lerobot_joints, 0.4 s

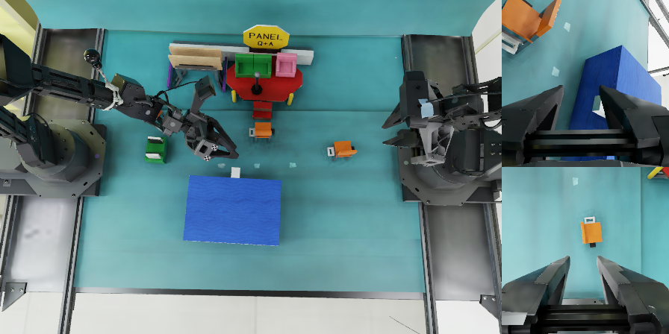R joints -9 -52 49 4 64 -9, 16 -270 220, 2 48 -88, 100 -1 1, 27. L joints 16 7 49 55 -37 -85, 15 44 92, -27 -83 -48, -68 -19 70, 36. Camera -205 1 869, 22 0 -97, 2 -100 0
{"right_j1.pos": -9.2, "right_j2.pos": -51.8, "right_j3.pos": 48.9, "right_j4.pos": 4.0, "right_j5.pos": 64.4, "right_j6.pos": -9.0, "right_grip.pos": 40, "left_j1.pos": 16.3, "left_j2.pos": 7.4, "left_j3.pos": 49.1, "left_j4.pos": 55.0, "left_j5.pos": -37.3, "left_j6.pos": -84.6, "left_grip.pos": 54}

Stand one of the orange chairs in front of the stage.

{"right_j1.pos": -9.2, "right_j2.pos": -51.8, "right_j3.pos": 48.9, "right_j4.pos": 4.0, "right_j5.pos": 64.4, "right_j6.pos": -9.0, "right_grip.pos": 41, "left_j1.pos": 14.0, "left_j2.pos": 6.4, "left_j3.pos": 47.7, "left_j4.pos": 34.8, "left_j5.pos": -29.4, "left_j6.pos": -39.2, "left_grip.pos": 53}
